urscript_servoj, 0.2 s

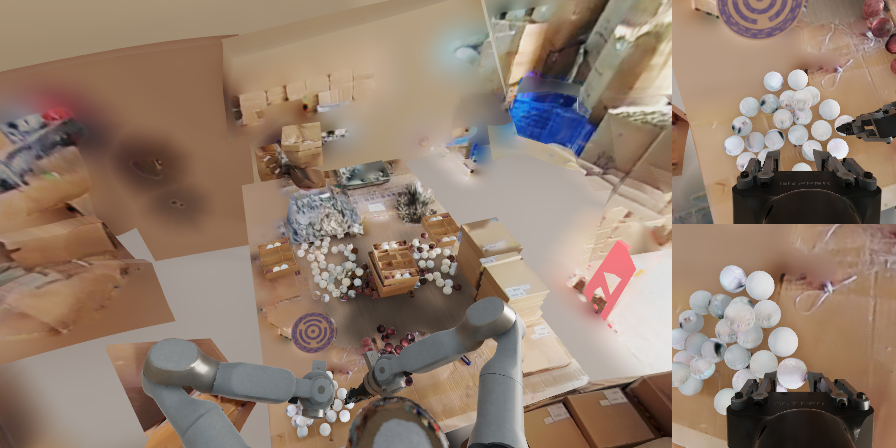R joints -157 -66 75 109 151 -4 24, 304 21 32, 0 41 -91, 20 -89 -40, 36. L joints 150 45 -87 -136 -152 -1 -68, 281 120 146, 20 0 -98, -15 -99 -3, 41. Camera -51 68 1310, 70 -4 -71, -8 -100 -2
servoj([-2.7483, -1.1527, 1.3035, 1.9105, 2.6273, -0.0670, 0.4209]) # right
rq_move(164) # right
servoj([2.6186, 0.7915, -1.5140, -2.3695, -2.6604, -0.0209, -1.1918]) # left
rq_move(153) # left

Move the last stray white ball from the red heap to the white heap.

servoj([-2.7571, -1.1561, 1.2999, 1.9053, 2.6234, -0.0650, 0.4182]) # right
rq_move(192) # right
rq_move(152) # left
